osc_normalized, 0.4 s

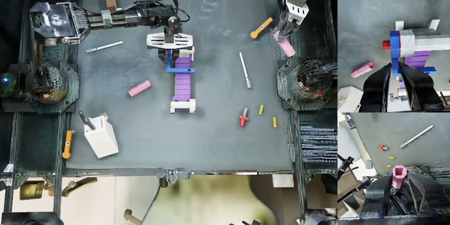R 99 -319 211, -54 28 -80, 73 -33 -60, 24. L 77 32 72, -25 1 -97, -3 -100 0, 11. Camera -291 28 1039, 18 1 -98, -1 -100 -1

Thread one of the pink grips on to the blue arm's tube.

[-0.035, 0.103, 0.032, -0.284, 0.000, -0.356, 1.00, 0.000, 0.000, 0.000, 0.000, 0.000, 0.000, 1.00]
